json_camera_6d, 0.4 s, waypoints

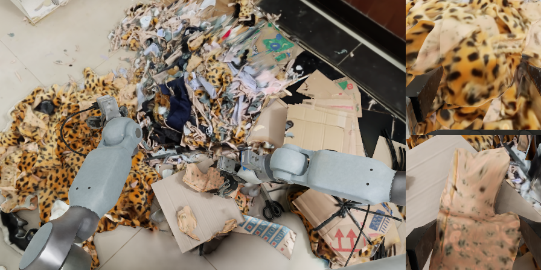R 19 142 1102, -69 23 68, 15 -88 44, 82. L -336 -76 1174, -42 -25 87, 88 -35 32, 88. Camera 1181, 0 -38 -93
{"right": {"position": [0.019, 0.142, 1.102], "rotation": [-0.705, -0.408, -0.580, 0.147, -0.884, 0.444], "gripper": 0.082}, "left": {"position": [-0.336, -0.076, 1.174], "rotation": [-0.222, -0.904, -0.365, 0.881, -0.346, 0.322], "gripper": 0.088}}

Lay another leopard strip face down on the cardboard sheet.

{"right": {"position": [0.020, 0.149, 1.112], "rotation": [-0.706, -0.407, -0.579, 0.147, -0.885, 0.443], "gripper": 0.067}, "left": {"position": [-0.339, -0.075, 1.184], "rotation": [-0.225, -0.904, -0.363, 0.886, -0.345, 0.311], "gripper": 0.089}}
